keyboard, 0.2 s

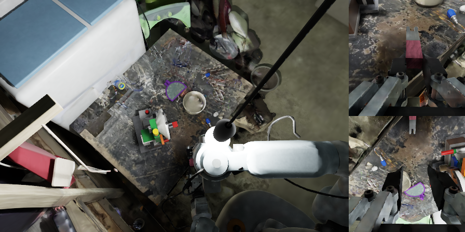R 81 791 146, -4 96 26, -99 -1 -10, 29. L 79 1011 118, -10 50 86, 99 -1 12, 18. Camera 1099, 0 94 33, 100 0 0

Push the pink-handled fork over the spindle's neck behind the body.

L> a5 r19 s15 k1 j2 x18
